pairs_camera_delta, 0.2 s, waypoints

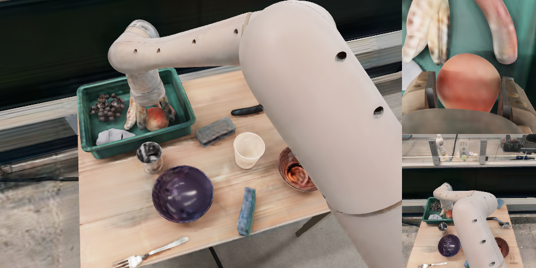R -142 -39 854, 0 56 83, 93 -30 20, 91. Camera 736, 0 -56 -83

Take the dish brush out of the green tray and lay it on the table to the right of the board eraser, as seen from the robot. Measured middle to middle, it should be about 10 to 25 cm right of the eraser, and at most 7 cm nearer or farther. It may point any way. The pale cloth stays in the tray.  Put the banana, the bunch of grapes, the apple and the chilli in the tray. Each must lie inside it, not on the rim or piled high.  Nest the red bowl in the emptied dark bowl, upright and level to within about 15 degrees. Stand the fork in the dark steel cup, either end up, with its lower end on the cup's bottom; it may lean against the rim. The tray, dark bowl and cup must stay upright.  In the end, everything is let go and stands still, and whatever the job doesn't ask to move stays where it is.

position x=+0 y=+4 z=+7 rotation rx=+0.1 ry=+0.0 rz=+0.0 grip=-40
